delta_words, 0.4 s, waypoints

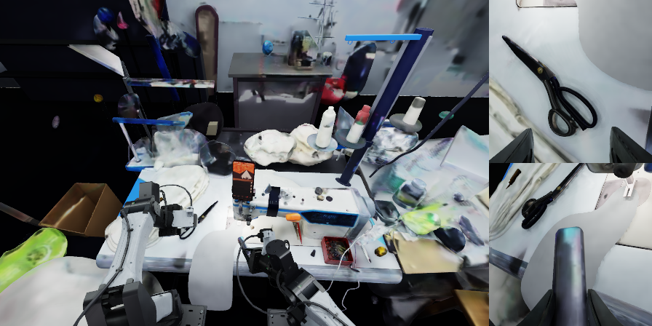R 9 752 304, -61 52 59, 77 55 31, 22. L -230 717 394, 33 88 35, 8 35 -93, 51. Camera 882, 0 71 70, 100 0 0

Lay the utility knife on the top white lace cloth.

R left 61 up 39 near 14 tipaway 5 ccw 33 tipleft 14 close 3 L right 67 up 23 near 62 tipaway 19 cw 23 tipleft 7 open 1
